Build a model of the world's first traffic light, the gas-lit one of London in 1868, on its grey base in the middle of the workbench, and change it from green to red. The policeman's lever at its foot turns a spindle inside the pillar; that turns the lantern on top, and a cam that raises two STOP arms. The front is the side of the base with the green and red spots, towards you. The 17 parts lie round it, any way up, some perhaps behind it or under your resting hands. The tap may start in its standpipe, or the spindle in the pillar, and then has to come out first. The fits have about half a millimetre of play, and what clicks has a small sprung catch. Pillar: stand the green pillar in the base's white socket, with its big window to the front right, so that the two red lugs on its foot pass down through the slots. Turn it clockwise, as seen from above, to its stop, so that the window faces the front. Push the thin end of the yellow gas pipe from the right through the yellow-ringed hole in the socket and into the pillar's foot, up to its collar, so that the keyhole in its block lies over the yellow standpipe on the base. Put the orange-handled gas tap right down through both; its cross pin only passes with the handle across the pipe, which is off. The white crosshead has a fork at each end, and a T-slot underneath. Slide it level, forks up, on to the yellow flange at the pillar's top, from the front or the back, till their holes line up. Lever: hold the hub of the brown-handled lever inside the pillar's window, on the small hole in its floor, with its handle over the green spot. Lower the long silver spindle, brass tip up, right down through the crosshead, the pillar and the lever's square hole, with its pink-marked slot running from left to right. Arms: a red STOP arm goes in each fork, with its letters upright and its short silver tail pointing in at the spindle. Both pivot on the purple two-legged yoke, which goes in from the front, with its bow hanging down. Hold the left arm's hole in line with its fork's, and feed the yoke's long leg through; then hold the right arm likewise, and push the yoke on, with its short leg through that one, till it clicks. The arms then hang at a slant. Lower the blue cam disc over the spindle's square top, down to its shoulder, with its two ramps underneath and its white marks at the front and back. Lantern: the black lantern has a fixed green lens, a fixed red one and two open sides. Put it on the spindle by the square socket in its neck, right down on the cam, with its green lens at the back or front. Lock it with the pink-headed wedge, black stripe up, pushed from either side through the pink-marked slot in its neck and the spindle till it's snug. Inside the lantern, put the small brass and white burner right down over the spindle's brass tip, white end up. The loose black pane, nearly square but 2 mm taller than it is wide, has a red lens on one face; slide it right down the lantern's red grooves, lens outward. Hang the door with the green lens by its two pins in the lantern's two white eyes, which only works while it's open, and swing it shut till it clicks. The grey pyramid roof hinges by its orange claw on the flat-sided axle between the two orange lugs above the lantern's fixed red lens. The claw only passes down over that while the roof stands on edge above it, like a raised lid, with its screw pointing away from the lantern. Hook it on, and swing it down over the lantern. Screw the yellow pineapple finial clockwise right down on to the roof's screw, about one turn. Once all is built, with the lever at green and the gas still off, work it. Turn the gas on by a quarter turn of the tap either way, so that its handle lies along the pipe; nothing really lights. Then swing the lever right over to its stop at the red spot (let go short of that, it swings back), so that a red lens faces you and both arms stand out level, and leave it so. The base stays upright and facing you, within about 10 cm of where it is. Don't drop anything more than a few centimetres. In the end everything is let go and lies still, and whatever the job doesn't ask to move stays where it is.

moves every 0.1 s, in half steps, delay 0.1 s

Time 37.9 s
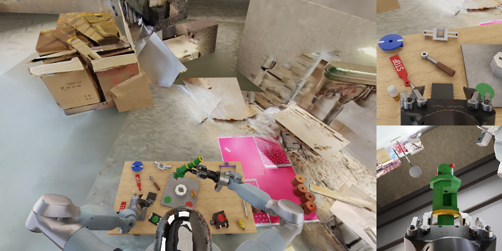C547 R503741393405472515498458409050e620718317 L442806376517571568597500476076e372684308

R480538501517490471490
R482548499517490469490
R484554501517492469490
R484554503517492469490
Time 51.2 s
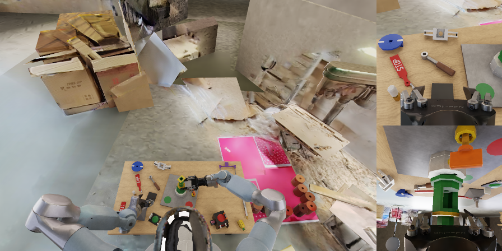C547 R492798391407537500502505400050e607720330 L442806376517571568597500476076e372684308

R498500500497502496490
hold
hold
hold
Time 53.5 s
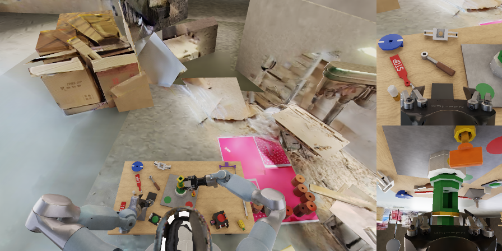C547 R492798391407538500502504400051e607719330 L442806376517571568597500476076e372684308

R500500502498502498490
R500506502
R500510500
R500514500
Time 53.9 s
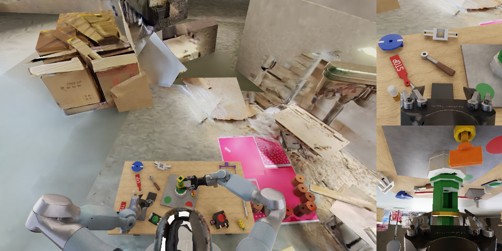C547 R492798391408538500501503400051e607719330 L442806376517571568597500476076e372684308

R500518500
R500500500500500500490
R500500500
hold
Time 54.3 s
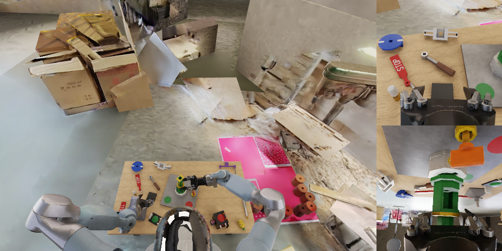C547 R491798391407537500501504400051e606720330 L442806376517571568597500476076e372684308

hold
R502496500500500502490
R502488498503502504490
R502490498
R500490500
R498492500
R498492500
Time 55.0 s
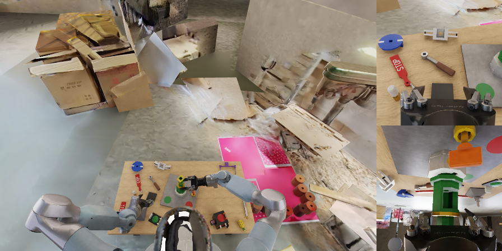C547 R492798391407537501500504400051e607720330 L442806376517571568597500476076e372684308

R500492500
R500492500
R498492500
R498492500
R498492500
R498492500
R498494500
R498494500
R498496500
R498496500
hold
R498498500498500500490
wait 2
R498498500
R498500500
Re501508494
Re501508494
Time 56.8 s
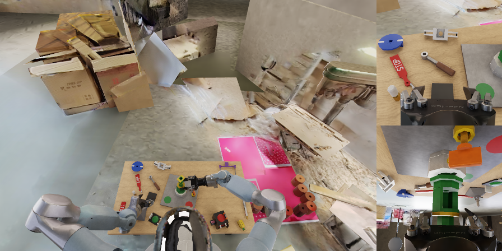C547 R492798391407536501500504400051e607720330 L442806376517571568597500476076e372684308

R500506500
R500512500
R500516500
R502520500
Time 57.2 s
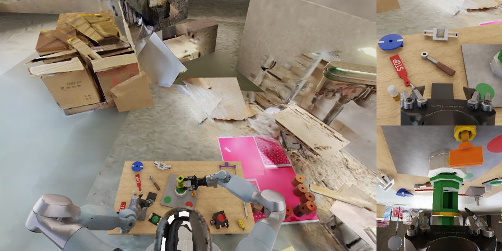C547 R491798391406535501501504400051e607722329 L442806376517571568597500476076e372684308

R500500500500500500490
hold
hold
hold
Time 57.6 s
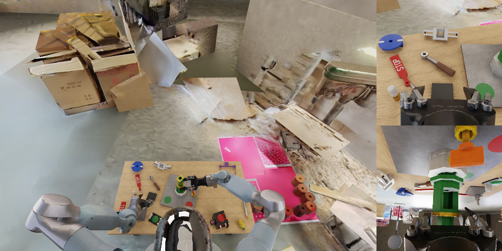C547 R491798391406535501501504400051e606722329 L442806376517571568597500476076e372684308

hold
hold
R500502500500500502490
R502500500
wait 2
R502500502500502502490
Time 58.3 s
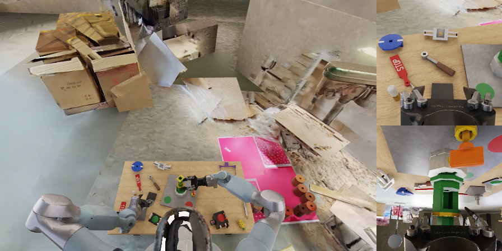C547 R491798391406534501501504400051e607722329 L442806376517571568597500476076e372684308

R502506502e501516492
R500510502e497518492
R500516502
R500520502
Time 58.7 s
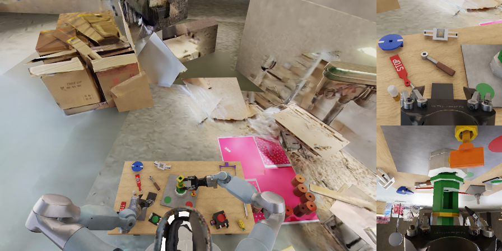C547 R491797391406533501501505400051e607724328 L442806376517571568597500476076e372684308

R502522502
R500500500500500500490
hold
hold
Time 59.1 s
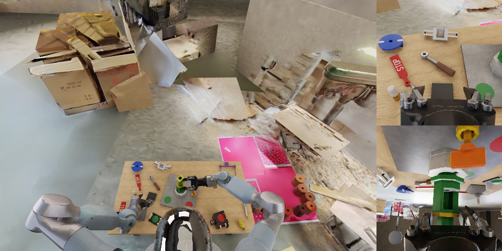C547 R491797391405532501501505400051e606724328 L442806376517571568597500476076e372684308

hold
R502496500500500502490
R502490502501500504490
R502490500
R500492502
R500496502
hold
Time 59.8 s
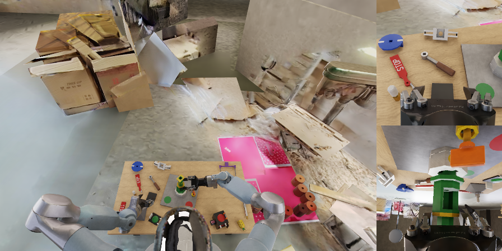C547 R491797391405531501501505400051e607724328 L442806376517571568597500476076e372684308

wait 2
R502498502
hold
R502502502
R502502502
R502504502e503508493
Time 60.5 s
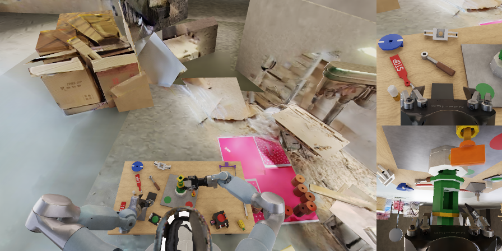C547 R492796391405530501501505400051e607725327 L442806376517571568597500476076e372684308

R502504502e503508493
R502504502
R502504502
R502504502
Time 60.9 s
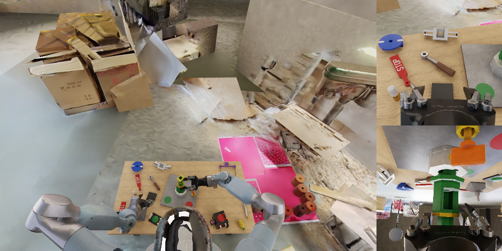C547 R491796391405530501501505400051e607726327 L442806376517571568597500476076e372684308

R502504502
R502504502
R502504502
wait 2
R504502499
R504504499
R504508499
R504512499
R504516499
R504518499
R500500500500500500490
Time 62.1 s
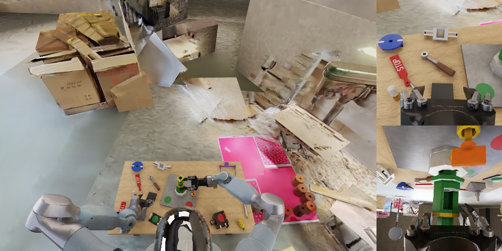C547 R491796391404529501501506400051e606726327 L442806376517571568597500476076e372684308

hold
hold
hold
R502502500500498500506
hold
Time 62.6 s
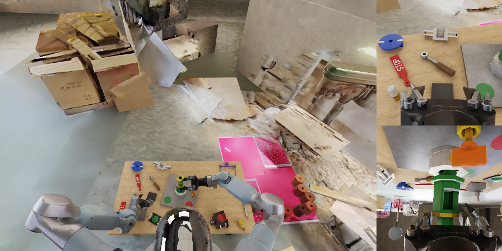C547 R491796391404529500501506400051e606726327 L442806376517571568597500476076e372684308

R504502499
R504500497500496500500
R504504497
R502508500e497516492
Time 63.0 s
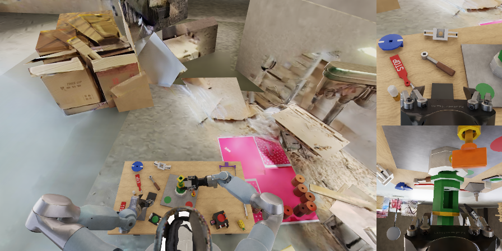C547 R492797391404529499503506400050e606727327 L442806376517571568597500476076e372684308

R502510500e498518490
R502510500
R502510500
R502510498
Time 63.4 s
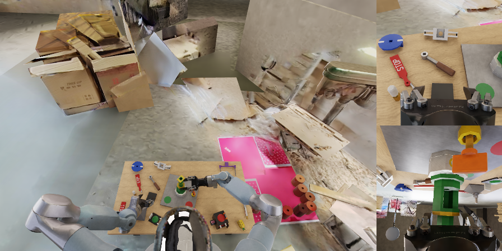C547 R492798391404529499503506400050e605729326 L442806376517571568597500476076e372684308

R502510498
R502510498
R502510498e499514492
R504510497e500512490
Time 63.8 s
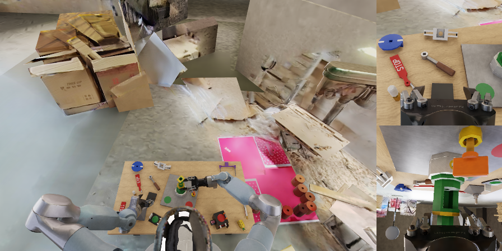C547 R492799391404529498503506400050e604730326 L442806376517571568597500476076e372684308

R504508497
R504508497
R504510497
R504510497
R504508497
R504508497
R504506497500508500490
R504504499500514500490
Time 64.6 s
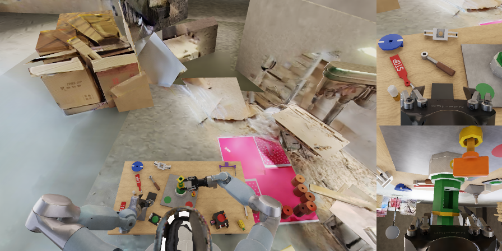C547 R492799391404528500502506400050e605731325 L442806376517571568597500476076e372684308

R502504500500524500490
R502502502500532500490
R502502500500536500490
R502504500500534500490
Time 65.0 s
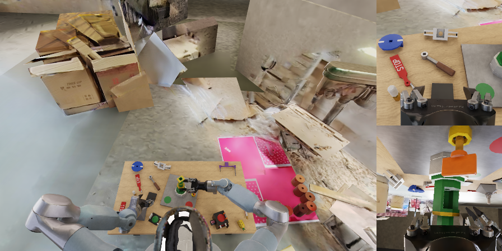C547 R492799392406528518483507402050e611731318 L442806376517571568597500476076e372684308

R504504499500534500490e527514453
R504504499500534498490e521516456
R504502501498536500490
R504504499498536500490
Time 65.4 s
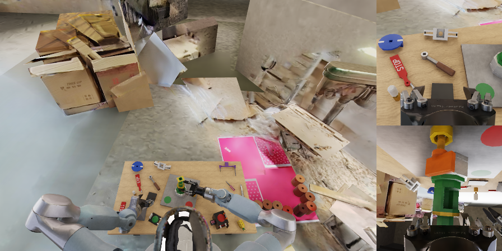C547 R492799393413528541459507409050e616733310 L442806376517571568597500476076e372684308

R504504499500534500490
R504504499500534498490
R504504499498534498490
R504504499498534500490
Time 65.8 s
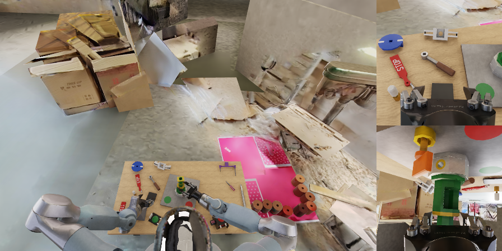C547 R492799393427528562437507423050e617737305 L442806376517571568597500476076e372684308

R504504499500534500490
R504504497500532500490
R504504497498526500490
R502504498498518500490
